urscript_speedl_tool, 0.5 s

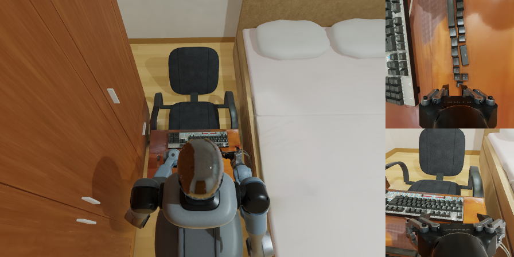R 215 1386 578, -14 60 79, 99 2 16, 104. L -137 1486 509, -4 97 23, -4 23 -97, 24. Camera 1526, -1 89 46, 100 1 0

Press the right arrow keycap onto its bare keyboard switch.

speedl(in_tool([0.000, 0.000, 0.000, 0.00, 0.00, 0.00]), a=5) # right
rq_move(0) # right
speedl(in_tool([-0.006, 0.024, 0.015, -0.09, 0.00, 0.02]), a=5) # left
rq_move(194) # left
